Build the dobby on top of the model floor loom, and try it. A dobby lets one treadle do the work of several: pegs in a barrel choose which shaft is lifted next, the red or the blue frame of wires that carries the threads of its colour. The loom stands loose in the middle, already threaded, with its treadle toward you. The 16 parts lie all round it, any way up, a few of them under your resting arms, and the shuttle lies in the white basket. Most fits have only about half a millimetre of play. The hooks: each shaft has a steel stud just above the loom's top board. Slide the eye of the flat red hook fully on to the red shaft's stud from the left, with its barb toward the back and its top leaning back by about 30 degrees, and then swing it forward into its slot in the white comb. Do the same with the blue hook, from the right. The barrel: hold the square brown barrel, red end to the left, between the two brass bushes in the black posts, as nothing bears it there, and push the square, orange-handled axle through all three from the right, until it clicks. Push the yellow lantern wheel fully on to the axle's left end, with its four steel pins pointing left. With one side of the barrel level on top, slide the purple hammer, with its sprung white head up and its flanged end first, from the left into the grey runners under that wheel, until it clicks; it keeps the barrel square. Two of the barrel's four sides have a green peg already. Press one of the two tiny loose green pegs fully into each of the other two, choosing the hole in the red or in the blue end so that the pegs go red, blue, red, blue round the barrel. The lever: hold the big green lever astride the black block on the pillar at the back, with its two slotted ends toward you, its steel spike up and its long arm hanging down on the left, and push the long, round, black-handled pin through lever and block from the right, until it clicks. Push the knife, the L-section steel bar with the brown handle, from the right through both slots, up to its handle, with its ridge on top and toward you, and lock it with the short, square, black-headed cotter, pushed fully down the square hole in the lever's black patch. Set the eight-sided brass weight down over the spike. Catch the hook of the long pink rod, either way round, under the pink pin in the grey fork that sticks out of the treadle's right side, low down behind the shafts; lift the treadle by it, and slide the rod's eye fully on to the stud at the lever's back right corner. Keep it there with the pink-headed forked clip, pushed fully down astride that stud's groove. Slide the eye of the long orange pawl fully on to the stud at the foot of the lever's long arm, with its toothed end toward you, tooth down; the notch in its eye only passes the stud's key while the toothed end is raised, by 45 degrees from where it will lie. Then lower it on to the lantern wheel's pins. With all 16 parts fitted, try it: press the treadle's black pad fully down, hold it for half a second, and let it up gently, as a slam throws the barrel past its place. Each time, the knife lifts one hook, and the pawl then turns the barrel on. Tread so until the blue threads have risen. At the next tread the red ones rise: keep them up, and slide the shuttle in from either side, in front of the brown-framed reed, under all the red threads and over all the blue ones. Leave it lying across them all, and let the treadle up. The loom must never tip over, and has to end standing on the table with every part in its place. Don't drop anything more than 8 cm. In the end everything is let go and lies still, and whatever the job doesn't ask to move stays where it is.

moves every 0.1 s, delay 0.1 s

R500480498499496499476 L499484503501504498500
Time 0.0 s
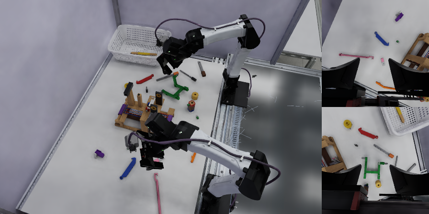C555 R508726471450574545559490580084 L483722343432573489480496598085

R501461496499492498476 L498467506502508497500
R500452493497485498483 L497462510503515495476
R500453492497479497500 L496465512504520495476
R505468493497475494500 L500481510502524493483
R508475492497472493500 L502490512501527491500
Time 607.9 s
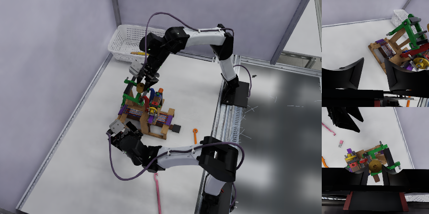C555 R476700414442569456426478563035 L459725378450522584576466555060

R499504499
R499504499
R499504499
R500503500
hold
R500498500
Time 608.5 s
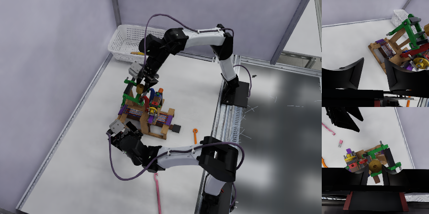C555 R476702414442569456426478563035 L459725378450522584576466555060

R501495500
R501495500
R501495500
R501495500
R501495500
R501496501
R501496501
R501496501
R501496500
R501498500
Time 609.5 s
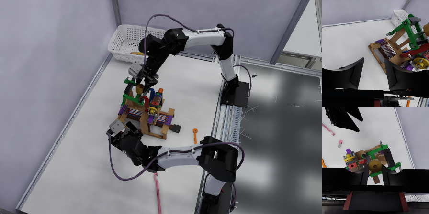C555 R476702414442569456426478563035 L459725378450522584576466555060

hold
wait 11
R500502500
R500502500
R500502500
R500501500
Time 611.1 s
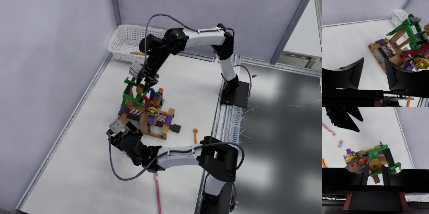C555 R476702414442569456426478563035 L459725378450522584576466555060

R499501500
R499501500
R499500500500501502490
hold
R499500500
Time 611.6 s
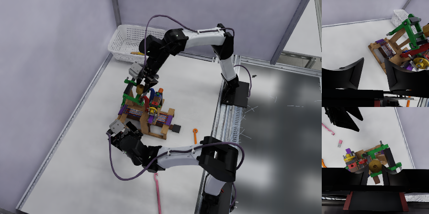C555 R476703414442569456426478563035 L459725378450522584576466555060

R499499502
R498499502
R499499502
R499499502
R499500502
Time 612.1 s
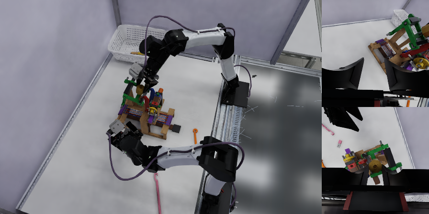C555 R476703414442568456426477563035 L459725378450522584576466555060

R499500502
hold
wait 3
R499501501
R499502501
R498502501
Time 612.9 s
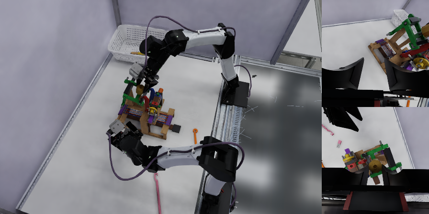C555 R476703414441568456426477564035 L459725378450522584576466555060

R498502501
R499502500
R499503500
R499503500
R499503501
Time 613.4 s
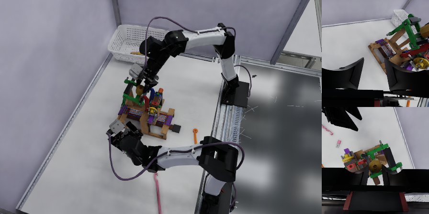C555 R475704414441568457427477564035 L459725378450522584576466555060

R499502500
R499502500
R499502500
R499502500
hold
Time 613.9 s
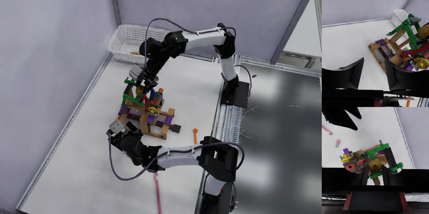C555 R475706414441568457427477564035 L459725378450522584576466555060

R499501499
hold
R499501499
R499502499
R499502499
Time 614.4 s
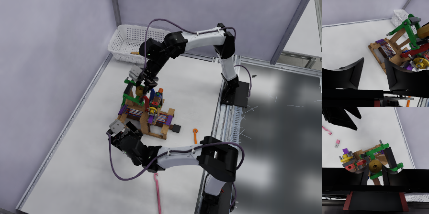C555 R475706414441568457427477564035 L459725378450522584576466555060

R499502499
R500502499
R499502499
R499503499
R499503500
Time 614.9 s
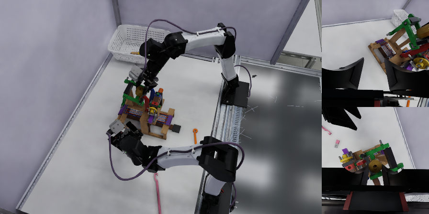C555 R475706414440568457427476564035 L459725378450522584576466555060

R499503499
R499503499
R499503499
R499503499
R499503500
R499503499
R499503499
R499503499
R499503499
R499503499
R499503499
R499503500
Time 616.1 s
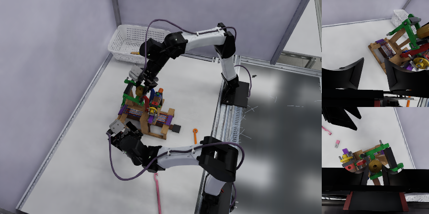C555 R475706414440568457427476564035 L459725378450522584576466555060

R499502499
R500503499
R500502499
R499503500
R500500500
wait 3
R500500500500500500515
R500500500500500500515
R500500500500500500515
R503503501
R509500505
R513496507501500497500
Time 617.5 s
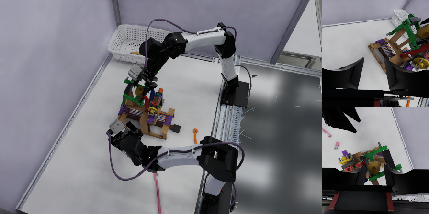C555 R474705414439565456428475564049 L459725378450522584576466555060

R516492510501500497500
R520488512501500497500
R520488510
R518490507
R514494504
R512499503501499497500
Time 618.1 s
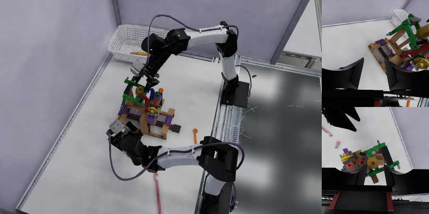C555 R476702416438565456428475565049 L459725378450522584576466555060

R511501503502499497500
R511501503501499497500
R510500503501499497500
R508499502
R505499501
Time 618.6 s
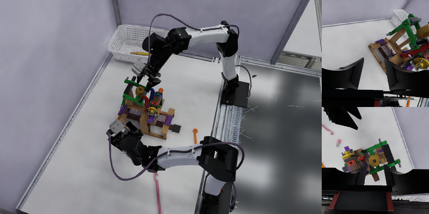C555 R478702417440567456427476564049 L459725378450522584576466555060

hold
hold
hold
R498499500
R498499500
R498499500
R498499499
R498499499
R498499499
R498499499
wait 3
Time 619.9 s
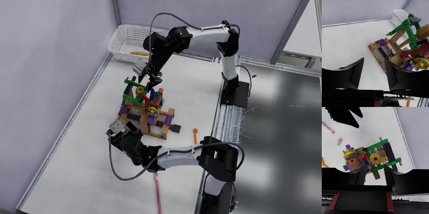C555 R479702417441568456427477564049 L459725378450522584576466555060

hold
R499502499
R499502499
R503497503 L498500487499493496480
R507492507 L497500475498486493480
R513487511498502498500 L497501465498480489486
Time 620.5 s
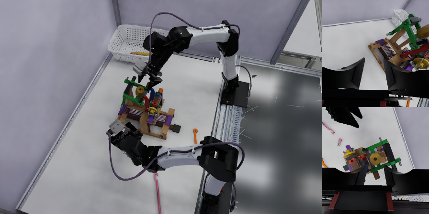C555 R479701417440567456427477564049 L459725377449523583575466556048

R519483515496504496500 L498505458498476487500
R525481519492508492511 L499512457498474484500
R529482520489511488511 L501519458499474482500
R530487519486513485508 L503522459499473481500
R529495516484514482500 L504522460499473481500
